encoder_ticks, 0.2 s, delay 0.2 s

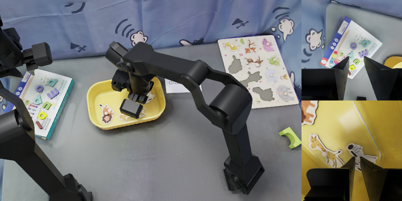R joints 39 120 85 -56 0 -20, 300 10 23, -1 -1 -100, 85 -52 0, 8. L joints 16 117 108 -80 0 7, 377 335 140, 1 1 -100, 14 -99 0, 30. Camera -22 42 784, 37 -7 -93, -16 -99 1
2491,3413,3019,1411,2046,1821,8,2227,3375,3273,1135,2047,2130,30

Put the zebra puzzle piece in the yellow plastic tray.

2492,3417,3016,1418,2046,1822,19,2227,3375,3273,1135,2047,2130,30
